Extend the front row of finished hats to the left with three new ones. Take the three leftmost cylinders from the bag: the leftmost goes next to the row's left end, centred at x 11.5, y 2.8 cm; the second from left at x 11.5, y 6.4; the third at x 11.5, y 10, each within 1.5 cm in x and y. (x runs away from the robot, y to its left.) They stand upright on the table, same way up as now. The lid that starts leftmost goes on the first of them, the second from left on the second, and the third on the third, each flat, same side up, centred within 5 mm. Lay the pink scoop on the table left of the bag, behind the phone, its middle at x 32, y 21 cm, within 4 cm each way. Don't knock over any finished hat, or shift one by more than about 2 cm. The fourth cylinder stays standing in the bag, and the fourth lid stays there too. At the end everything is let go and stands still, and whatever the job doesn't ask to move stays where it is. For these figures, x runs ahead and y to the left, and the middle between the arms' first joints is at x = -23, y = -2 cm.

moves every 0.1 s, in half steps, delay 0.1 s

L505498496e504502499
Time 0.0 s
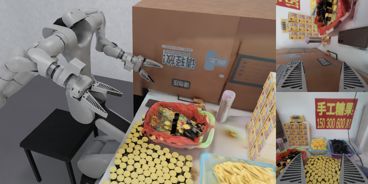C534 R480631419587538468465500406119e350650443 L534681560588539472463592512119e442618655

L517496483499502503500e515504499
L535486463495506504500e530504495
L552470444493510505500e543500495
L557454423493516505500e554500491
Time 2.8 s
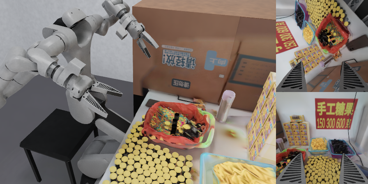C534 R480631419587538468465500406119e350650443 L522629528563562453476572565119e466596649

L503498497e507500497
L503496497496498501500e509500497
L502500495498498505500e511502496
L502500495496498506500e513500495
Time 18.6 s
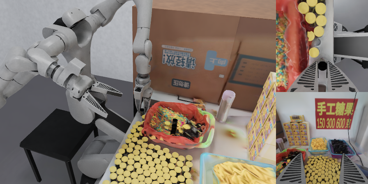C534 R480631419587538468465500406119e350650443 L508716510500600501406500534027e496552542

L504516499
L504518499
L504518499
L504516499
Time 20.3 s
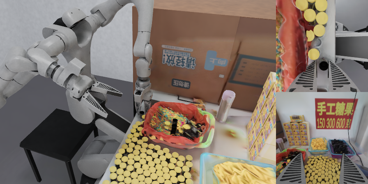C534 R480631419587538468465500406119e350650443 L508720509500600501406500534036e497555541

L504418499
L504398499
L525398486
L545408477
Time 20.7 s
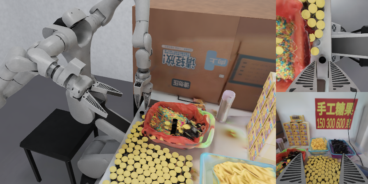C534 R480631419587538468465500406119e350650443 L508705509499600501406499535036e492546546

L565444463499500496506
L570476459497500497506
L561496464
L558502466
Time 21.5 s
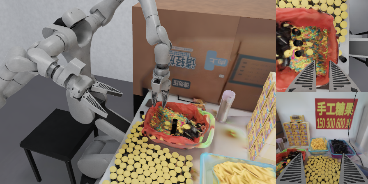C534 R480631419587538468465500406119e350650443 L532695496500600500406500535042e493550542

L556510462
L549516467
L542522469
L533522475
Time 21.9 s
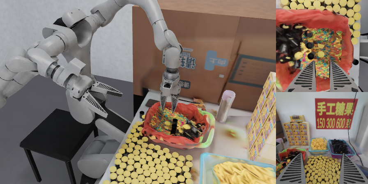C534 R480631419587538468465500406119e350650443 L543697489501600500406501534045e496558536

L525518480
L520516484
L509510490e515520501
L508508493e515516505
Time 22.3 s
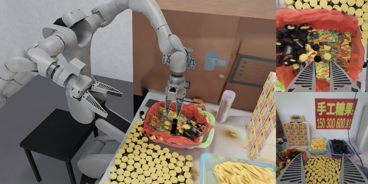C534 R480631419587538468465500406119e350650443 L549700485501600500406501535045e498565533

L509508497
L511510496
L509508495
L507508495
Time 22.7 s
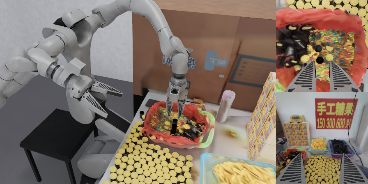C534 R480631419587538468465500406119e350650443 L551702484500600500406500535045e500568533

L508508493
L508508493
L503506497e510510505
Le509504507
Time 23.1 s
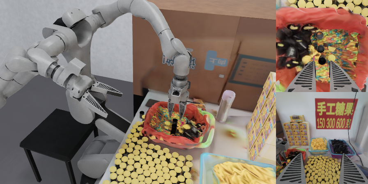C534 R480631419587538468465500406119e350650443 L552703483501600500406501535045e500570532

hold
hold
hold
hold
hold
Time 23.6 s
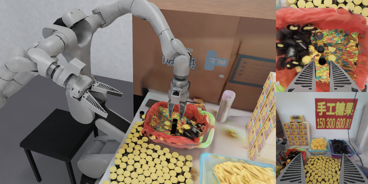C534 R480631419587538468465500406119e350650443 L552703483501600500406500535045e501571533

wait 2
L500520500
L500542500
L502548499
L502544499
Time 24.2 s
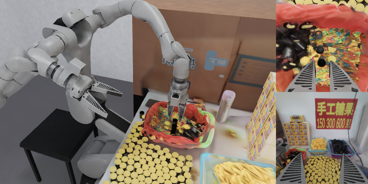C534 R480631419587538468465500406119e350650443 L552708483500600500406500534045e502573532

L501524497500500500495
L501508497500500500495
L504500499499502498491
L502500499500502500491
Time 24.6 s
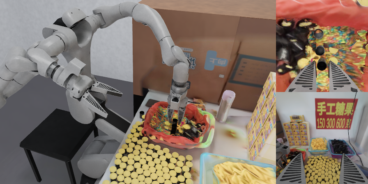C534 R480631419587538468465500406119e350650443 L552712483500600500406500534039e503577532

L504500499500502500491
L504498499499500498491
L497502499500500500491
L497500499500500500491
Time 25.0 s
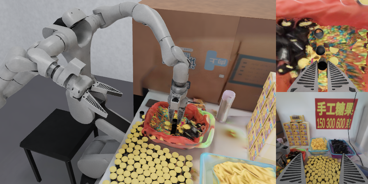C534 R480631419587538468465500406119e350650443 L552713483500600500406500535027e503577532

L499498498500500500495
L500500500500500500495
L500476500500500500495
L500454500500500500506
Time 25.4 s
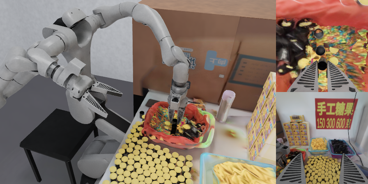C534 R480631419587538468465500406119e350650443 L552712483500600500406500535027e503576532

L502444499
L502446499e500468517
L502466499e503480514
L507486506
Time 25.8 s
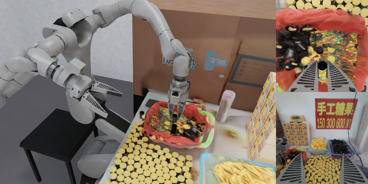C534 R480631419587538468465500406119e350650443 L551703483500600500406500535027e502571533

L504498505
L504498505
L504498505
L503498503
L503498503
hold
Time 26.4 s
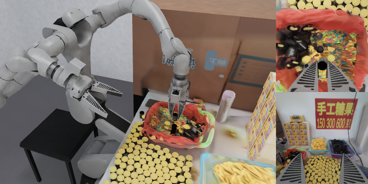C534 R480631419587538468465500406119e350650443 L552702483500600500406500535027e502569534

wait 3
L489480511
L476460522
L464454528
L456458536
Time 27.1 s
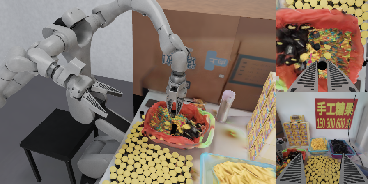C534 R480631419587538468465500406119e350650443 L548698487500600501406500535027e501564538

L453462539
L451474542
L448486545
L445492546
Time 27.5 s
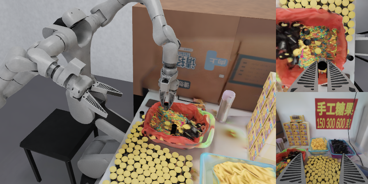C534 R480631419587538468465500406119e350650443 L539693495500600501406500535027e499553546

L444494544
L444496544
L445496546
L445496546
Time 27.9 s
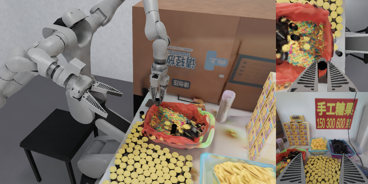C534 R480631419587538468465500406119e350650443 L528692505500600501406500535027e497545554

L442496545
L443498547
L453522539
L462544531
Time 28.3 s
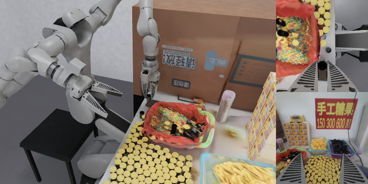C534 R480631419587538468465500406119e350650443 L517693514501600500406501535027e496541561

L466550523
L475562514
L488568502
L489568500
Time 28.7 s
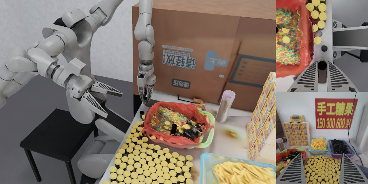C534 R480631419587538468465500406119e350650443 L513702518501600500406501535027e499544561

L492550496
L495542498
L499538496
L499534496
